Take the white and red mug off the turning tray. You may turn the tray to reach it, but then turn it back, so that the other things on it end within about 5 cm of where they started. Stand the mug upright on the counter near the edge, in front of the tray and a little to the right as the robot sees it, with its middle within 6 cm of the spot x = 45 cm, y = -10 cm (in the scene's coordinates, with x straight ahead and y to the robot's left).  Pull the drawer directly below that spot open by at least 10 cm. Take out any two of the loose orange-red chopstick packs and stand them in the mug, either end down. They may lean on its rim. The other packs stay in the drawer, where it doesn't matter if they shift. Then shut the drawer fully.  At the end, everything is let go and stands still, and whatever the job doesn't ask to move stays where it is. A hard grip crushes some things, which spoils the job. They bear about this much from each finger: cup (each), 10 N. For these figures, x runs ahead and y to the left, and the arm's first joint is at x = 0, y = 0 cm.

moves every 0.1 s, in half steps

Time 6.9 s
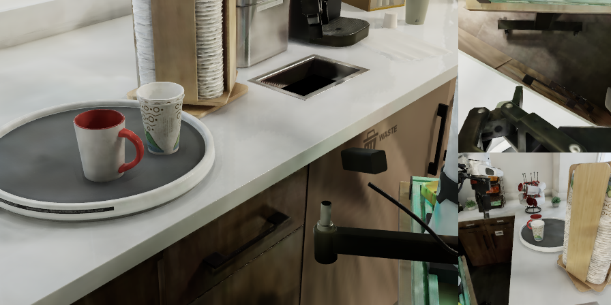C527 R537585517516598492476496403088e636511477

R474504496501500501460
R447510493503500503460
R400520489504500504460
R360526482506502505465
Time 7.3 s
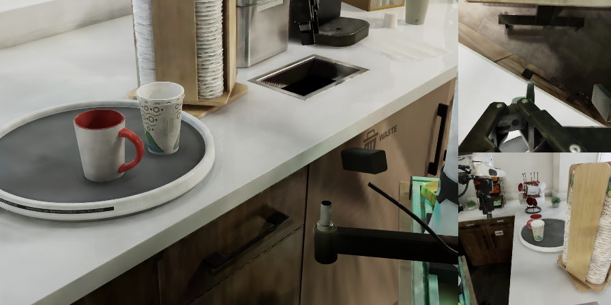C527 R530587516514599494478498403061e631509479

R332532478506504505474
R313536478506504505483
R305536479506504505492
R302536479506504505500
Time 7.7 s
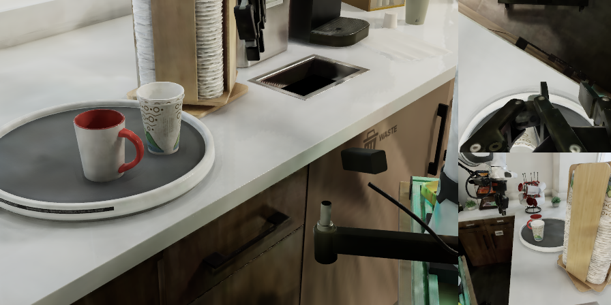C527 R506592513511599499478501403039e613504483

R302534479506504505500
R300530477505504507500
R300528477506504508500
R299526479506504508500
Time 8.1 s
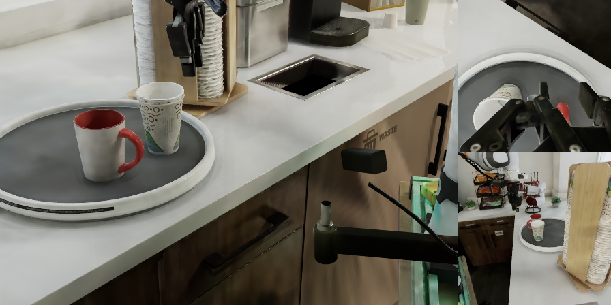C527 R480598509507600502477503403039e590504488

R304530483509504508500
R307532486510504506500
R329536490509504505500
R348536493509504505500
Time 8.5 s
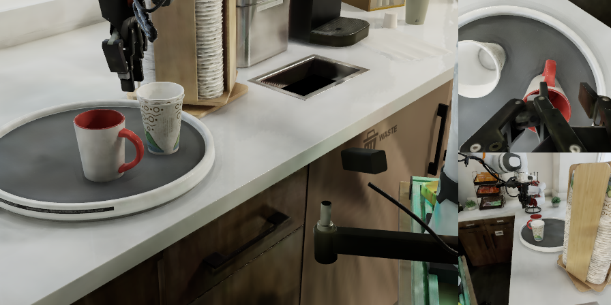C527 R456603505504600505476506403039e570509490

R384532498506502505500
R414526501504502504500
R444514503
R463502502
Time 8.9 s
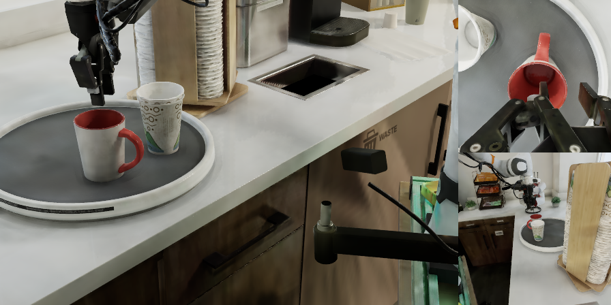C527 R446608505504600506476507403039e560514492

R476494503
R483492501
R487492502
R489494501
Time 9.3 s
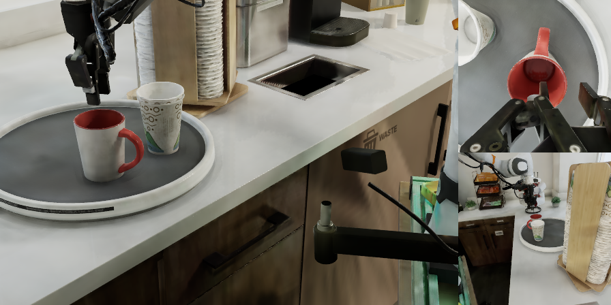C527 R444607505503600507476507403039e558514492

R492496500
R494498500
hold
hold
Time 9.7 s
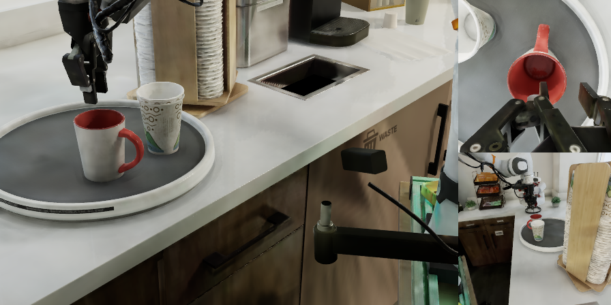C527 R443607505502600508475508403039e558515492

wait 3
R487518494
R472534486
R469566486
R471590490
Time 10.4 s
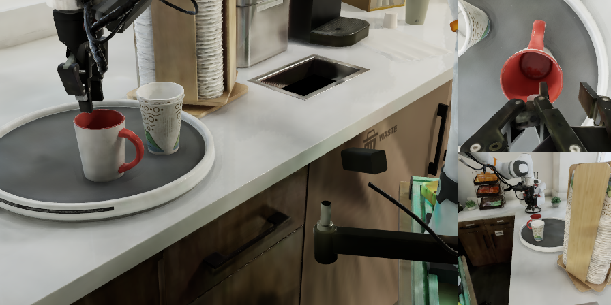C527 R440612503503600508475508403039e555517492

R481594497
R490588505
R497568506
R503550505
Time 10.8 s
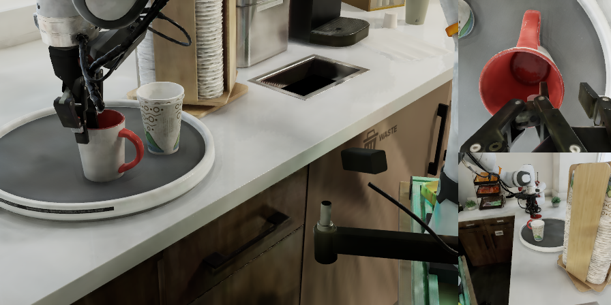C527 R438624503503600507476508403039e549521492

R506528508500500503460
R507512507500500503460
R509502508500500503464
R509500508500502503473
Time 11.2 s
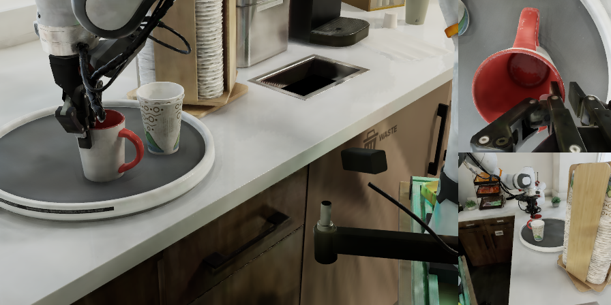C527 R438628503503600507476508403013e548522493

R509500508500502503482
R509500508500500503492
R510500506501500501494
R512500505500500500494
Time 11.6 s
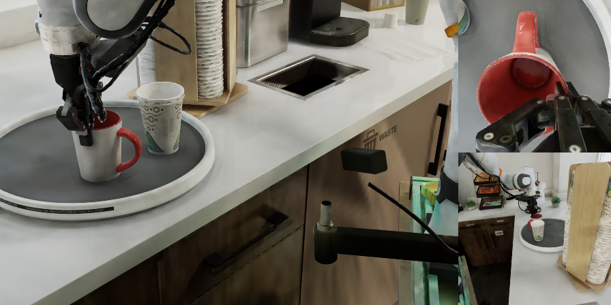C527 R437628503502600507475508403006e549521493

R510500504500500500494
R509500502
R507500501
hold
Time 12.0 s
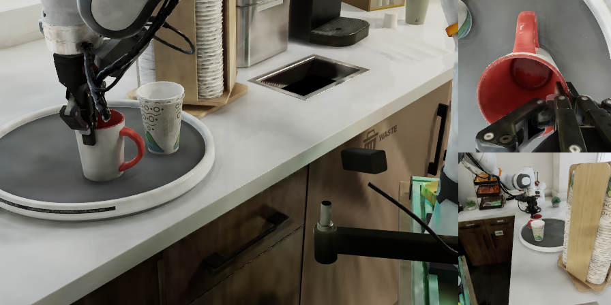C527 R439628504502600508475508404006e550520493

hold
R503476494
R505452491
R531424474500492500494
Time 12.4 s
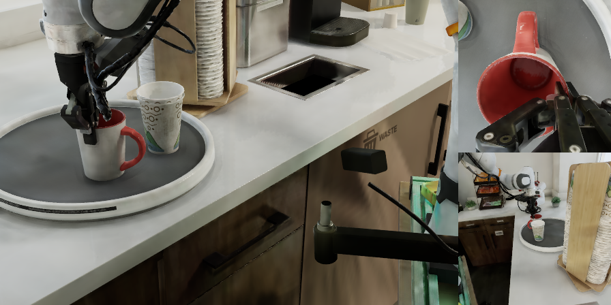C527 R439627504501600508475508404006e551519492

R560398457499486499494
R606398442500476497494
R641408435500468497494
R670430448499462499494
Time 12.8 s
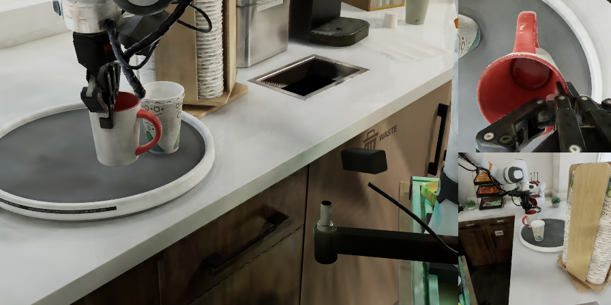C527 R451616498501600509486509401006e563512490

R685448461499460499494
R685460494497458500494
R678468517497456503494
R663474549497456506494
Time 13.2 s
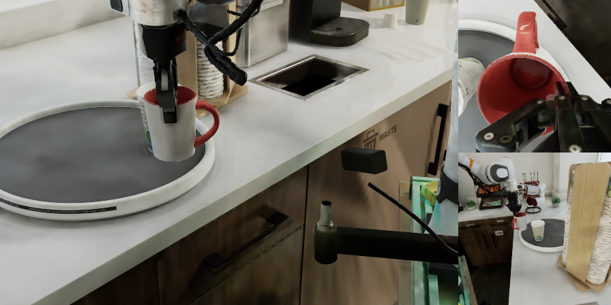C527 R477614497503600509507509401006e586504487

R650478572496458507494
R633486594498460509494
R617494607496460510494
R594510616498462509494
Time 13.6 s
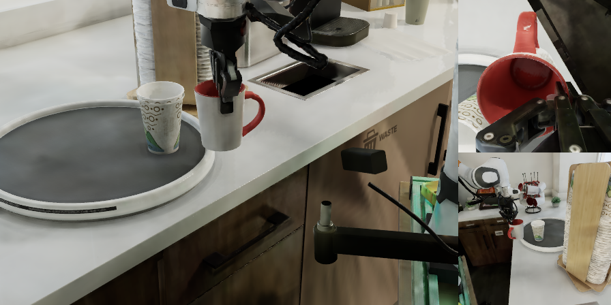C527 R499616511502600507526506404006e605503486

R579522624500464508494
R553538615502470507494
R534548603502474507494
R511548572503482505494
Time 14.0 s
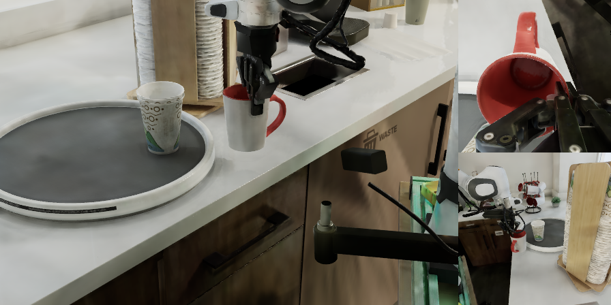C527 R511625527499600505539505408006e610503487

R494546551504486504494
R481532534504492504494
R473518527504494504494
R472508526504496504494
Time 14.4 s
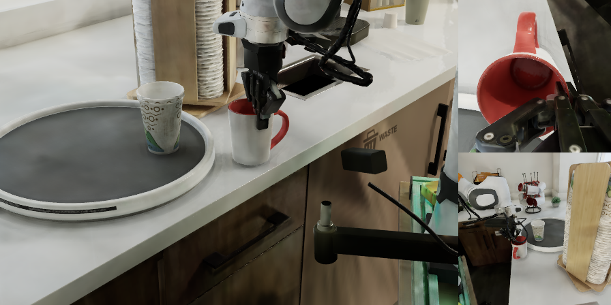C527 R513633529498600505542505409006e607503489

R472500526504496504494
R475500526504496504494
R477504525506498503494
R479504524
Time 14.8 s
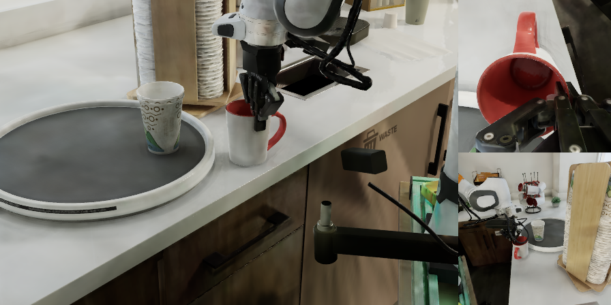C527 R512633529497600505542506410006e606503489

R480502522
R483502522
R483502522
R483502522
R483502522
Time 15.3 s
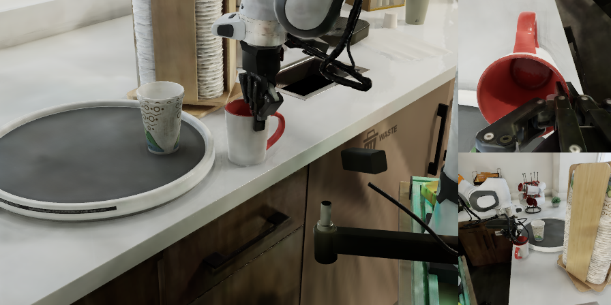C527 R512633530496600506543507410006e605503489

R484502521
R487502515
R491500510
R493500505
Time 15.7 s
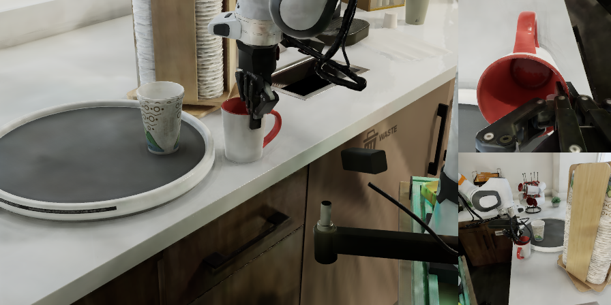C527 R510634532496600507542508410006e603503490

hold
hold
R503500497
R504500496
R504500496
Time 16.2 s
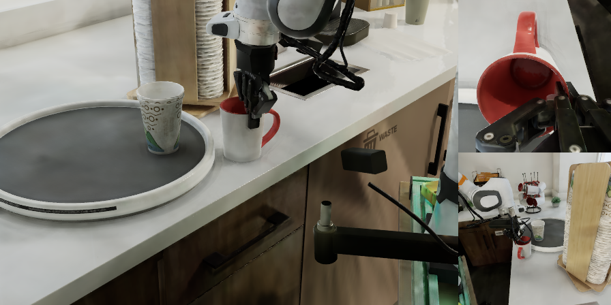C527 R510634533496600507542508410006e602503490

R504500496499498499530
R504500496499498499530
R504500496499498499528
R501496496500498500519
